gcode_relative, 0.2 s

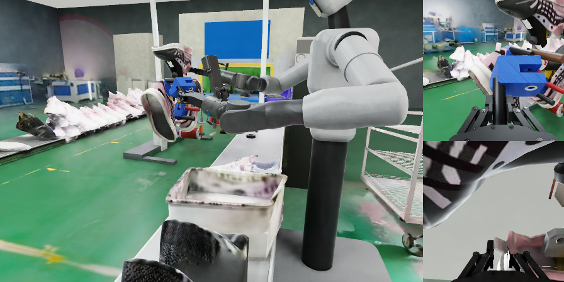R 605 -75 330, 98 -7 21, 7 100 2, 16. L 487 293 251, 80 -58 15, -59 -81 0, 17. Camera 146 1144 328, 27 -93 -25, -96 -28 1

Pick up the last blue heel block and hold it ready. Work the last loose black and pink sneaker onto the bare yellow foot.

T1 G91 G1 X-0.7 Y-5.8 Z-7.5 A3.7 B2.4 C0.5 S16.8
T2 G91 G1 X0.0 Y0.0 Z0.0 A0.0 B0.0 C0.0 S0.0
